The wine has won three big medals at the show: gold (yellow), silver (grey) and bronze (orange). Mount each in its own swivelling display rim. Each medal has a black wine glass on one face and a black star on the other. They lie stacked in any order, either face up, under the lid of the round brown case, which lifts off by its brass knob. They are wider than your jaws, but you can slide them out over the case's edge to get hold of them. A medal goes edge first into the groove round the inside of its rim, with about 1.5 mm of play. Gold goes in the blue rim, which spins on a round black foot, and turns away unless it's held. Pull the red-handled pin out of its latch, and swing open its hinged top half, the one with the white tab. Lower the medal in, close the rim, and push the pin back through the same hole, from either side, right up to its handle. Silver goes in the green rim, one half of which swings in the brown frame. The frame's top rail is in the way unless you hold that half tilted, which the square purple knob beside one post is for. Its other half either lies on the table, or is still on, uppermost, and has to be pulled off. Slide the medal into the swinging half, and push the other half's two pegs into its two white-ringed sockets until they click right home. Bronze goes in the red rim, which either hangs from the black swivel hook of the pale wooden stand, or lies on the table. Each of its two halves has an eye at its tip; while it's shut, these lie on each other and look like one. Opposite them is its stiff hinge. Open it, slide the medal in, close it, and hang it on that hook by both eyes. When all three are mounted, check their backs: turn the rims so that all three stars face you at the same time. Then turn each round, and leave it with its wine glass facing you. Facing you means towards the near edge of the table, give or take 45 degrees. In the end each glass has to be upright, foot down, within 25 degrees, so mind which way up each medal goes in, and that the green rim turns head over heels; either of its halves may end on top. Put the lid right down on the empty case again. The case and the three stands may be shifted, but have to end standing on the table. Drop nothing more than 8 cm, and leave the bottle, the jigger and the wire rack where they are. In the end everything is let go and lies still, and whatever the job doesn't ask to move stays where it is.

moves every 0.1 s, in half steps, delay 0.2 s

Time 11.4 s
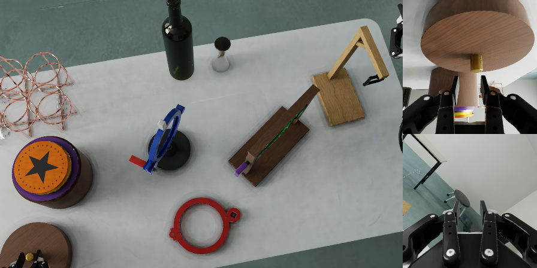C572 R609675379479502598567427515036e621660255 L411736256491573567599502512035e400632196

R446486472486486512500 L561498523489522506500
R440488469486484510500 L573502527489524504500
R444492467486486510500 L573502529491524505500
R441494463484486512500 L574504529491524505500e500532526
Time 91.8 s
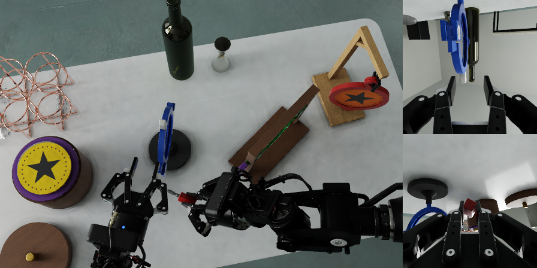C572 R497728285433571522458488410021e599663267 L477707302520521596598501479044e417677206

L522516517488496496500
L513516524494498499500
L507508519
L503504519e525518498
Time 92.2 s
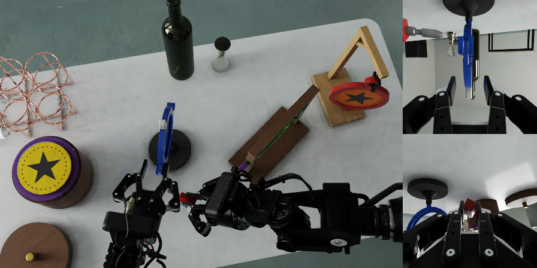C572 R497728285433571522458488410021e599663267 L482712303516536592599500483044e426687202

L502504516e525518494
L502510512
L502508512
L500504516
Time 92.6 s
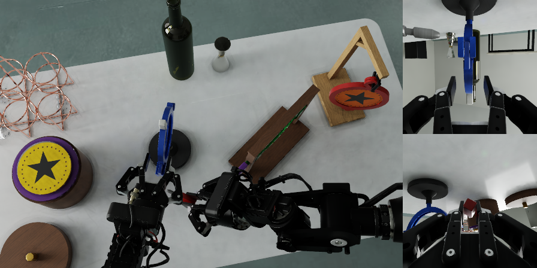C572 R497728285433571522458488410021e599663267 L483713307516536592599500483044e429689203

L502502516
L501500510
L499500504
L498500502e509506495
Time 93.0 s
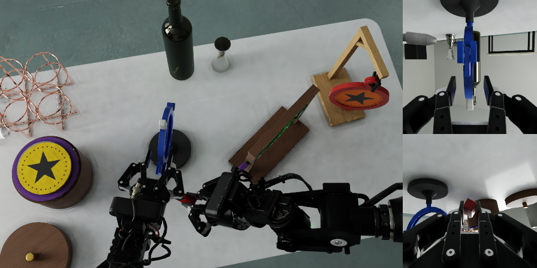C572 R497728285433571522458488410021e599663267 L483714309515536592599500483044e431690205

L498498502e507506495
hold
hold
hold
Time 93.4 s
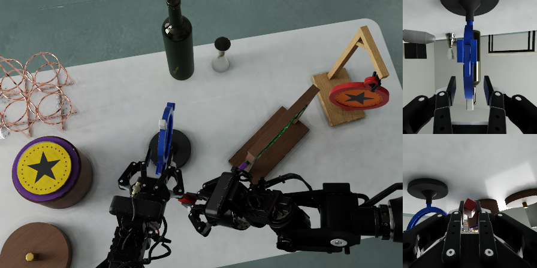C572 R497728285433571522458488410021e599663267 L483714310515536592599500483044e432690204

hold
L500500502498500500467
L500500502498500500467
L500498502498500500478
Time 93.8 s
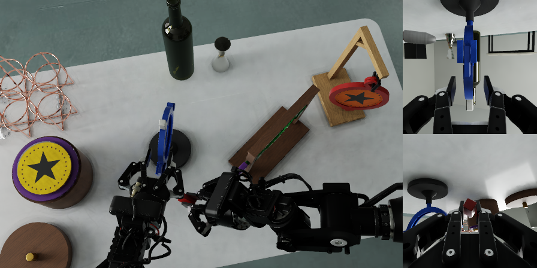C572 R497728285433571522458488410021e599663267 L483714310515537592599500484039e432690204

L500500500498500500495
hold
hold
L496500501500514500500
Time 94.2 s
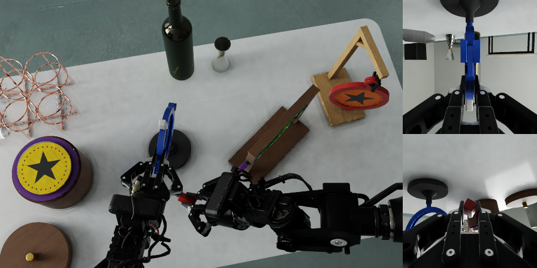C572 R497728285433571522458488410021e599663267 L483714310515537591599500484014e431690204

L491500503500526500500
L483500504501520504495
L481500503501520504495
L483502504500528502500e445450516
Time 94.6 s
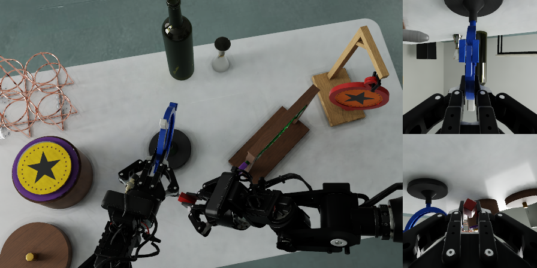C572 R497728285433571522458488410021e599663267 L483714310526537589596499473014e426686205

L483502504500522502509e453452519
L485502504499508504500
L490502502
L496502499
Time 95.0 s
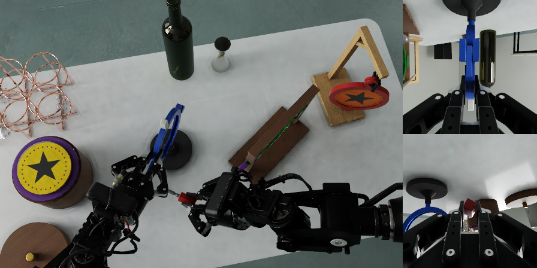C572 R497728285433571522458488410021e599663267 L481714311538537585591499459014e418679207

L496502499
L496502499
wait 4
L505476509498506500500
L508450515498510500500
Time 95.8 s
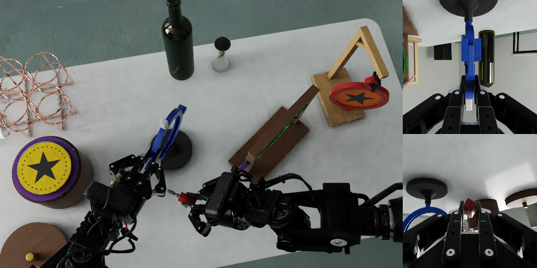C572 R497728285433571522458488410021e599663267 L480714311538537585591500459014e418678208

L514428530495508505500
L515432533487502508500
L522428542487502508500
L527432547487502508500
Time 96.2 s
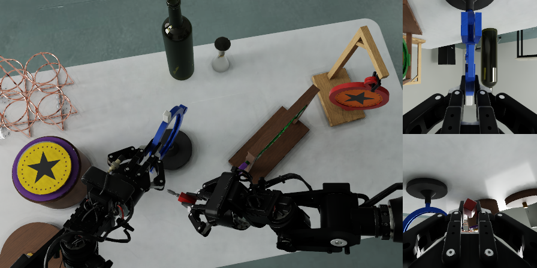C572 R497728285433571522458488410021e599663267 L481707314540545580590499456014e417675214

L530438555487500508500
L532444557485500508500
L534454556487502506500e533444588
L533464549489502504500e525436575
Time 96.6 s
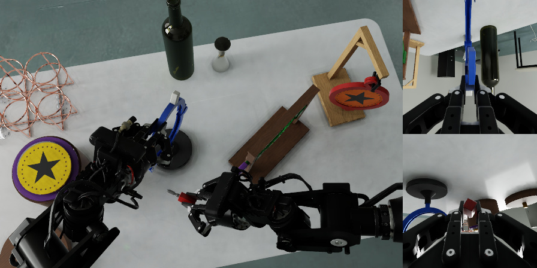C572 R497728285433571522458488410021e599663267 L485697322536558573590499456014e421670229

L520472541493500507500
L512480526
L513486520498500502500e508462526
L513492520494500501500e508452527
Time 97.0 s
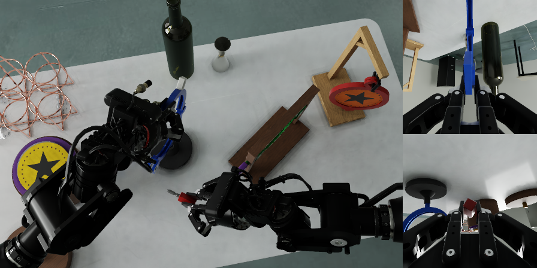C572 R497728285433571522458488410021e599663267 L490692330534565568590500455014e427661242

L507488523495500503500
L509490520
L512492516498500502500
L512492516496500501500e509458520
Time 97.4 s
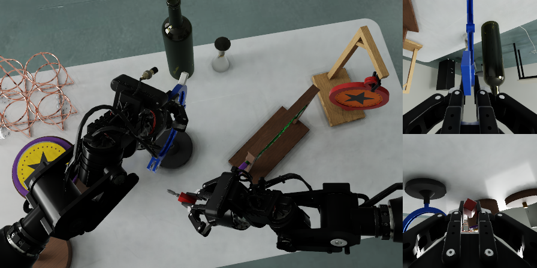C572 R497728285433571522458488410021e599663267 L491691334533569565590499456014e429654246

L512492516e509450520
L506488517500500502500
L504490511
L506494503
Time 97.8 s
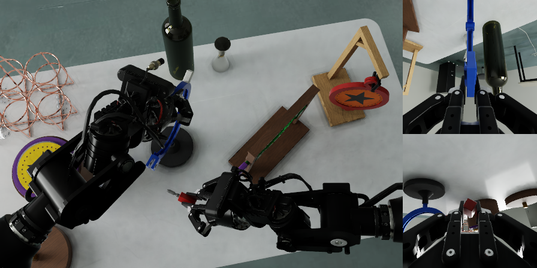C572 R497728285433571522458488410021e599663267 L493691336532571563590499456014e431649250

L506496501
L506496501
L506496501
L506496501
L504496501
L504496501
L504496501
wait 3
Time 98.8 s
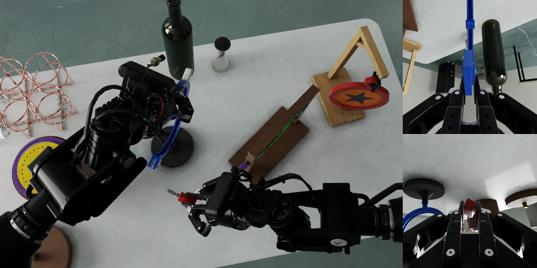C572 R497728285433571522458488410021e599663267 L493690337532571563590499456014e432648250

hold
hold
L500502500498500500522
L500502500498500500522
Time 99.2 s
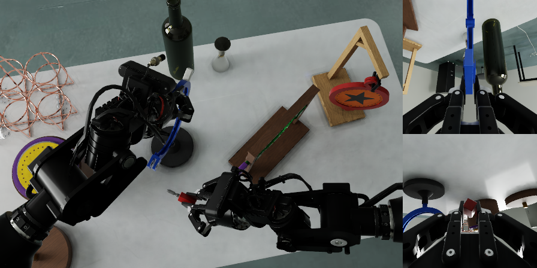C572 R497728285433571522458488410021e599663267 L493690337532571563590499456014e432647250

L498504500500500500515
hold
L498504500
L496502499
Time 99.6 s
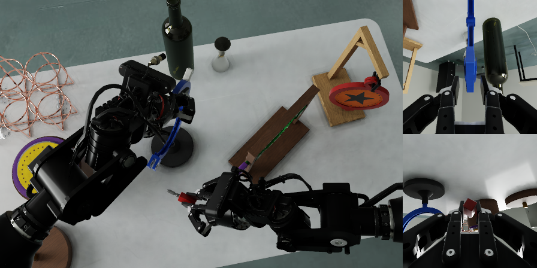C572 R497728285433571522458488410021e599663267 L494689337532571563589499455035e432647250

L496502499
L488482484
L483464467
L458450482498496500500e460452482
L438452497496494497500e460438482
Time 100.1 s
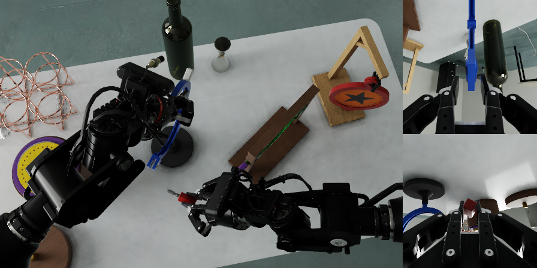C572 R497728285433571522458488410021e599663267 L493688335532571563589499455035e430646249

L421470513500486498500
L422504511496482497500
L425528503492480497500
L453518501496488497500e482476485
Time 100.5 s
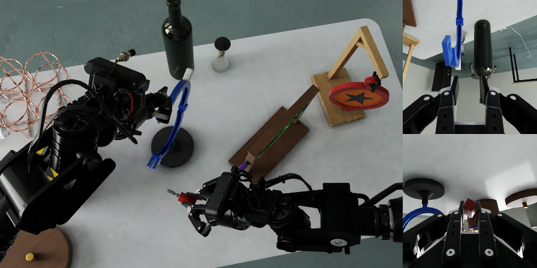C572 R497728285433571522458488410021e599663267 L482681334530572563592496461035e423639246

L456520493496488497500e480472483
L445518492498484500500
L431528488496480499500
L457524488496488499500
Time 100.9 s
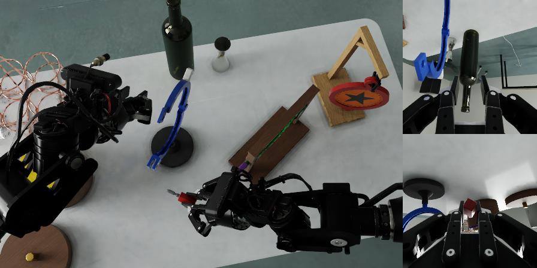C572 R497728285433571522458488410021e599663267 L471687333525574563595493470035e419637242

L455524487496490499500e484486483
L448528484494486499500e481484479
L430528483496482501500
L457516490498490502500
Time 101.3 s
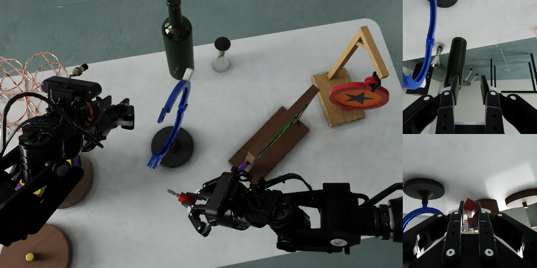C572 R497728285433571522458488410021e599663267 L461692330520576562598491480035e415637238

L456524485496490501500
L446526484496488501500
L432534480494484501500
L457520488496490501500e492486487
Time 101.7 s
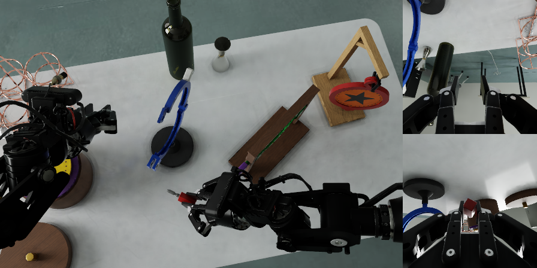C572 R497728285433571522458488410021e599663267 L451697328514577562599491489035e412636235

L455520489498490502500e494484489
L445516492497490504500
L429526485495486503500
L455518489498490502500
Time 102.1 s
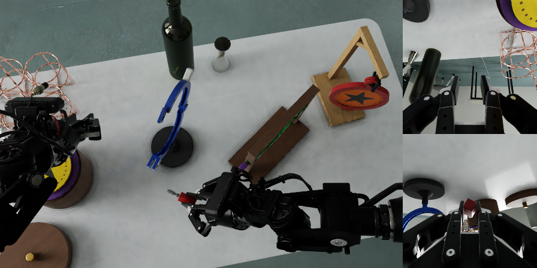C572 R497728285433571522458488410021e599663267 L441702325508579560600492497035e410635232

L453520491497492504500
L443524491495492505500
L429530487493488505500
L457518492496492501500
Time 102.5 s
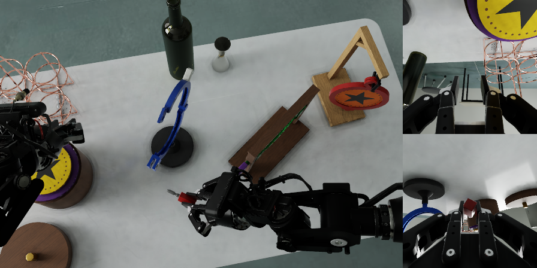C572 R497728285433571522458488410021e599663267 L430706323502581559600495504035e409635229

L462520494497494504500
L464522497497496504500
L462524494495494503500
L472518496
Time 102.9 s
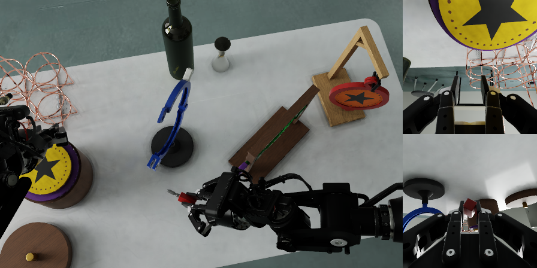C572 R497728285433571522458488410021e599663267 L420710322497582556600498509035e408636228

L482514497498498502500
L490516499
L498518500
L502520500
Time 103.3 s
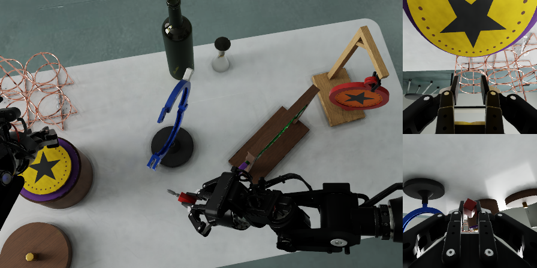C572 R497728285433571522458488410021e599663267 L414714321494583555599499512035e408637228

L502518500
L502516500
L500516500
L502512500
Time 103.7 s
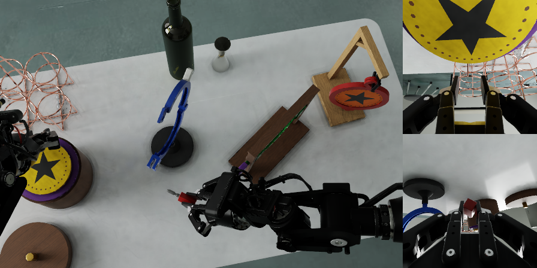C572 R497728285433571522458488410021e599663267 L414717321494584555599500512035e409639229

L502506500
hold
hold
hold
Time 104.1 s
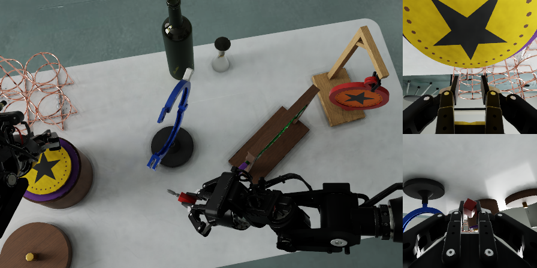C572 R497728285433571522458488410021e599663267 L414719321494584555599499512035e409640229

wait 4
L500506500
L500514500
L500518498498498500500
L500518498
L500510498
L500504498
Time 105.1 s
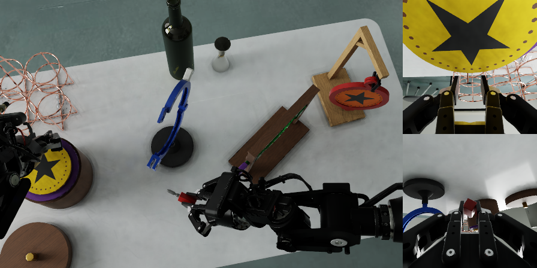C572 R497728285433571522458488410021e599663267 L414721321494584554599499512035e409641230

L502500486
L504500474
L501500466
L499500464
